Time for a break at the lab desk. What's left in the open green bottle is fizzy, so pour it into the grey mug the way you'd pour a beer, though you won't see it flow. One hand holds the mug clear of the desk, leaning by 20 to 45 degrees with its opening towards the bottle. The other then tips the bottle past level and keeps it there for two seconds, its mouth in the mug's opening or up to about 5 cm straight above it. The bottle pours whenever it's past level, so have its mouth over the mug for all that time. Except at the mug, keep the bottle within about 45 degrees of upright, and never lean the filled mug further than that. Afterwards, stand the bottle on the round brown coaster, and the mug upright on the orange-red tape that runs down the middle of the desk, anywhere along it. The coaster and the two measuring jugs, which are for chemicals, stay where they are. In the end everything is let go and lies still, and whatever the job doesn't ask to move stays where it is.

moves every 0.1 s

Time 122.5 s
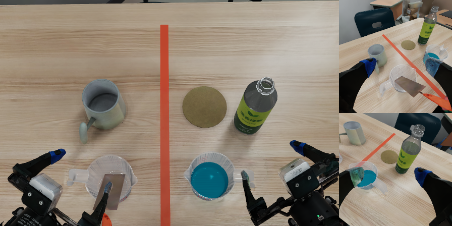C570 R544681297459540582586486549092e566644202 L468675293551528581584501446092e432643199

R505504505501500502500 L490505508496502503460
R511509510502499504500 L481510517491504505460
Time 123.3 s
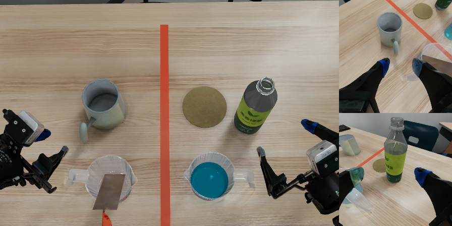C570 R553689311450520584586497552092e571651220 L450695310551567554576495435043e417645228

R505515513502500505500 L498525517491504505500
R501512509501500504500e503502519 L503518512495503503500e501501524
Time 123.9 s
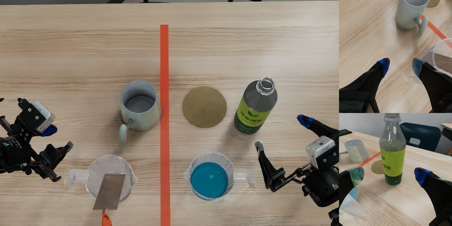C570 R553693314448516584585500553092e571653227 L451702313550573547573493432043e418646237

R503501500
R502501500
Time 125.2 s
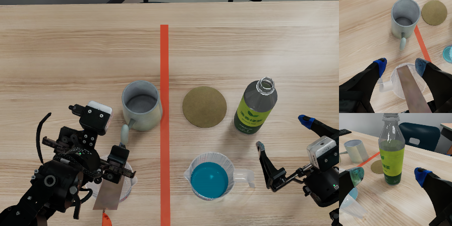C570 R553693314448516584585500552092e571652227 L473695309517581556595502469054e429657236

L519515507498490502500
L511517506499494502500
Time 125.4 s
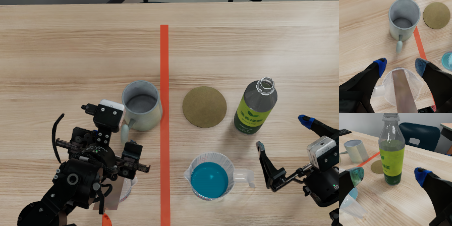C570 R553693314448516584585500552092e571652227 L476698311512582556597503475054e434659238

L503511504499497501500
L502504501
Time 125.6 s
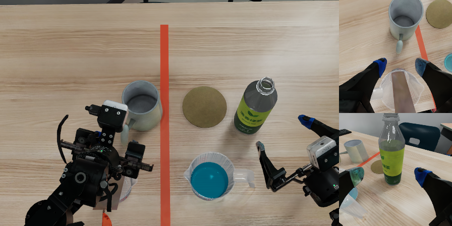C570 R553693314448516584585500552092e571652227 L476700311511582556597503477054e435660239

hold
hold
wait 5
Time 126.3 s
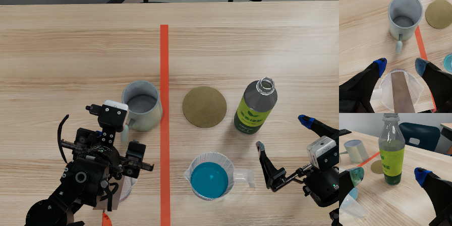C570 R553693314448516584585500552092e571653227 L477700311511582556597503477054e435660239

R496501509 L501506505
R492503518 L502513510501501501500
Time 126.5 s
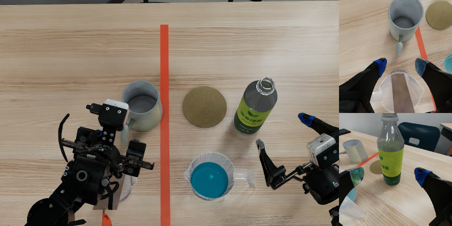C570 R553693316449516584585500552092e570653229 L477701313511582557597503477054e436661240

R485504528 L503521514
R480508532 L504527516499502501500
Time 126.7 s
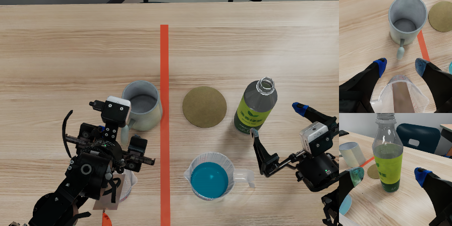C570 R550694322449516584585500552092e568655233 L477705316511581557597504476054e438661241

R482507528e491505529 L504524513
R487506521e495501524 L503518510
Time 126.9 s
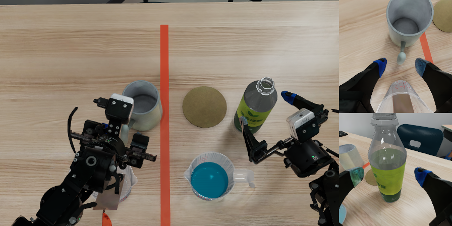C570 R546695328448516584585500552092e566656239 L478710319511582556597504476054e440662243

R492506511 L503511506
R496503507 L502507503
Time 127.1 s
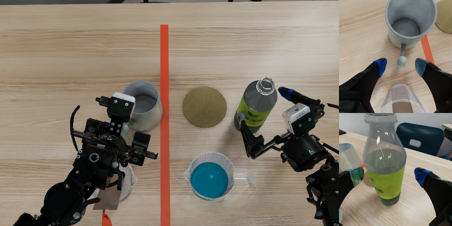C570 R545696330449517584585499552092e566656241 L478712320511582556597504476054e441662244

R496502502500500501460 L501503501500501500460
R498501501500499501460 L501501500500501500460
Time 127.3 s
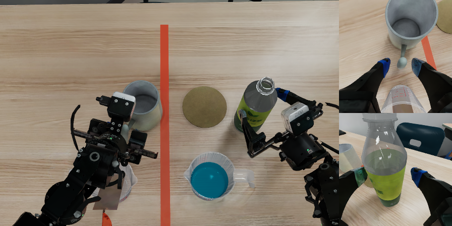C570 R545696330449516584585500552071e565656242 L478712320511582556597504476031e442662244

R498500500500499501460 L501501499500500500460
R498500500500500500460 L501501499500500500479
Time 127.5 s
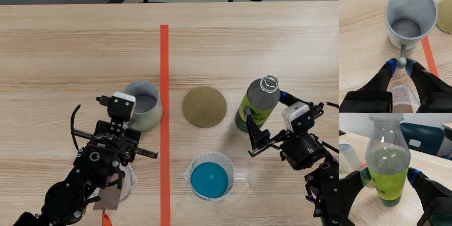C570 R545696331449516584586500552063e565656242 L478712320511582556597504475016e442662244

R497500499500500500460 L501501499500501500485
R497500499500499500460 L501501499500501500485
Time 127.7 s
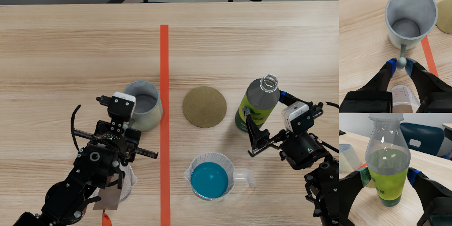C570 R545696331449517584585500552063e565656242 L478712320511582557597504475016e442662244

R498500499 L501501499500500500485
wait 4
R497492502 L499490500499501501490
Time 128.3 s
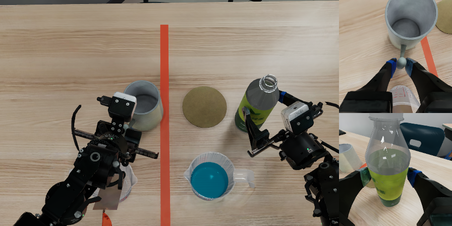C570 R545696330448517584585500552063e565656242 L479712320511582556597504475016e442662245

R495484503501501499490 L498481501498502502490
R483479510505502494490 L492468507496509505490
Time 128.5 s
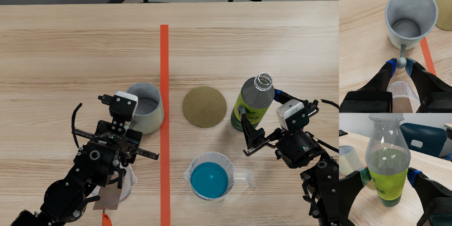C570 R542694331449517584585498552063e565657241 L479709318511585551596504471016e441661246

R473478517507503488490 L486459516495514508490
R462484521507502487490 L481459522496516510490
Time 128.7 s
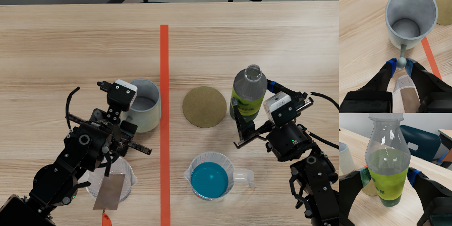C570 R537690334453518586586487549063e564658241 L476703320512589545591508460016e438658252

R457489521508501487490 L482463522495517510490
R458495522508502486490 L481469520494516511490
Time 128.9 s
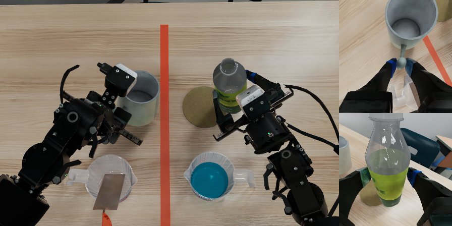C570 R528689338456518588585476548063e559659243 L474696323512592539585511448016e436655258

R460496523508503486490 L480472520494515511490
R459498523507503486490 L481474519494516510490
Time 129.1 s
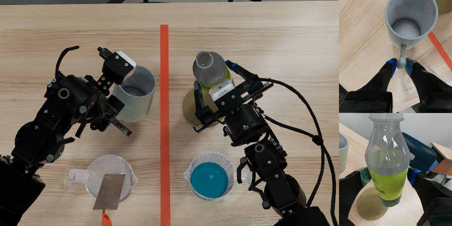C570 R520688343459516590583465544063e554661247 L471692326509594532577514437016e436651264

R461501522506503486490 L480474519493516510490
R464500521506503487490 L481476517494514510490e495468528
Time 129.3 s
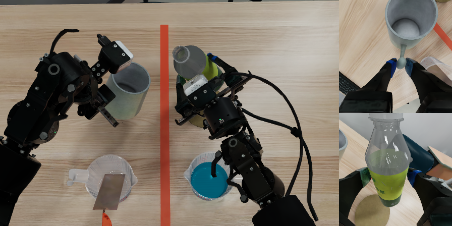C570 R512688346462516591579455541063e548661251 L467688329506597525568514428016e436646269

R468500519506503488490 L483477516495513509490e495466525
R476500515504502490490 L486481513496511508490
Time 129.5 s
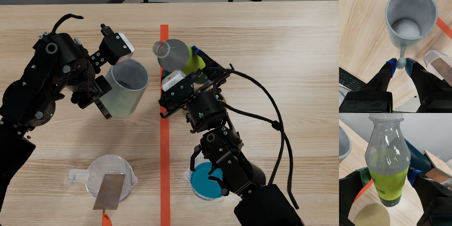C570 R505687350464515592576448538063e543660255 L465684331504598520559514421016e435640273

R483501511502502492490 L486485511497506507490
R494501507501502496490 L493492506499503503490
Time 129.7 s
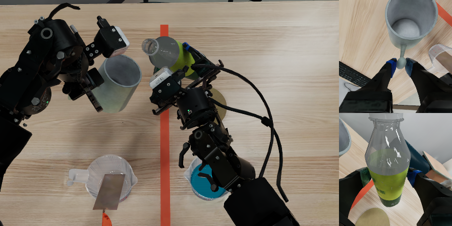C570 R502687351466515593574444537063e540660258 L463682332500598518556515419016e435637275

R499500503 L497495503
R502500502 L499498501
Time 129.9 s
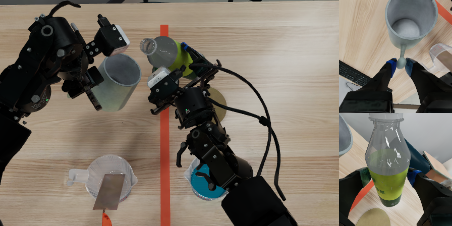C570 R501688351466516593574444537063e540660258 L463682332500598518555515418016e435636276

R502498502 L500498501
R502498502 L499498501
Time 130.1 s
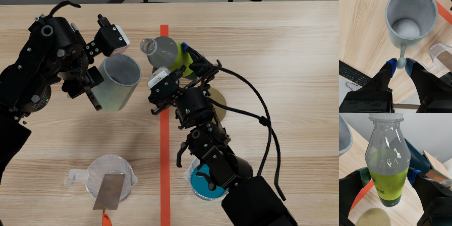C570 R502688351466516593574444537063e540659258 L463682332500598518555515418016e435636276

R502498502 L499498501
R502499501
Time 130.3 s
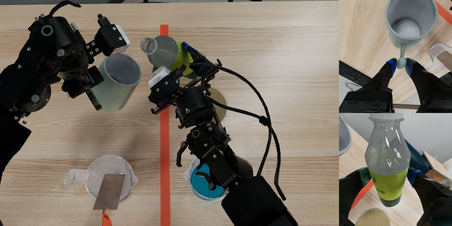C570 R502688352467515593574444536063e540659258 L463682333500598518555515418016e435636276

hold
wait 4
R500498500502500494490
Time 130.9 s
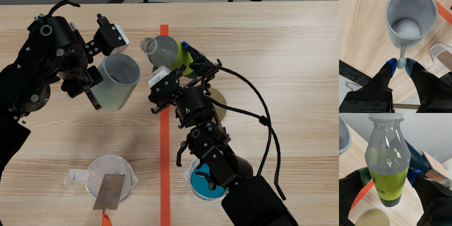C570 R502688352467516593573442536063e540659258 L462682333500598518555515418016e435636276

R501497499504500489490
R500493499507499484490
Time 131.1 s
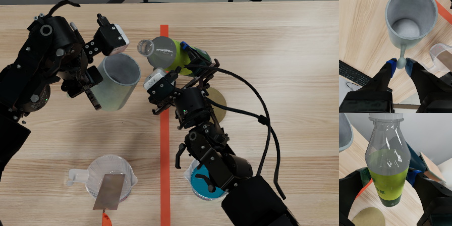C570 R502687351468515594568434534063e540659258 L462682333500598518555515418016e435636276

R502490500509499480490
R501488501510499479490
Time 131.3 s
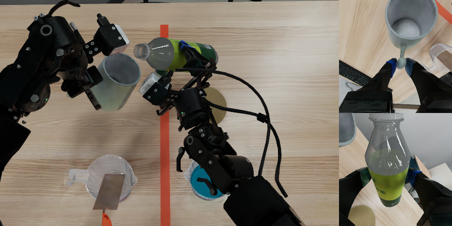C570 R502686351470514594557423530063e541659258 L462682333500598518555515418016e435636276

R501486502510500480490
R500486501509500480490
